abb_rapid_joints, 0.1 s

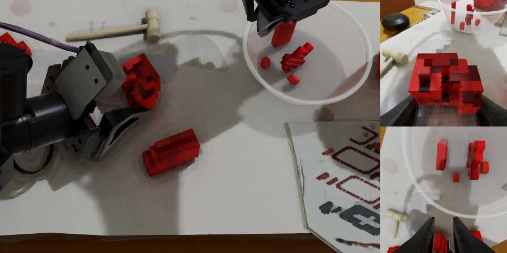R joints 17 128 113 -74 -9 76, 412 -126 97, -3 14 -99, -86 -51 -5, 19. L joints -21 119 32 59 34 17, 346 38 28, 48 -79 -38, -86 -51 0, 55. Camera -13 -7 699, 43 -5 -90, -2 -100 4
T_ROB_R: MoveAbsJ [16.6,128.0,113.0,-74.3,-8.6,75.7], vmax, fine, tool0;
T_ROB_R: g_MoveTo 18.6;
T_ROB_L: MoveAbsJ [-21.1,118.7,31.6,59.5,34.3,16.7], vmax, fine, tool0;
T_ROB_L: g_MoveTo 55.3;

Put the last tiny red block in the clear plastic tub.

T_ROB_R: MoveAbsJ [20.2,131.2,117.9,-79.2,-13.1,79.3], vmax, fine, tool0;
T_ROB_R: g_MoveTo 18.8;
T_ROB_L: g_MoveTo 15.1;
